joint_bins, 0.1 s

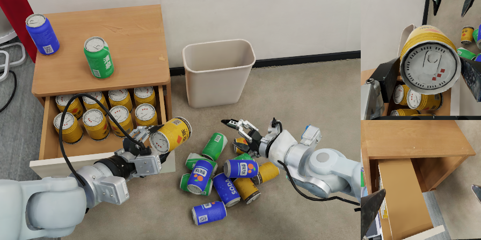R joints 17 9 -86 113 155 0 -5, 495 -209 379, 69 55 -47, -30 -38 -88, 101. L joints 116 46 -61 -132 -52 6 -24, 436 -23 510, 56 -69 -45, -70 -11 -71, 66. Camera 86 1 1193, 50 -9 -86, -17 -98 0

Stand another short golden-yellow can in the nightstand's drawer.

127 132 127 127 128 138 133 255 114 127 132 134 126 125 153 63
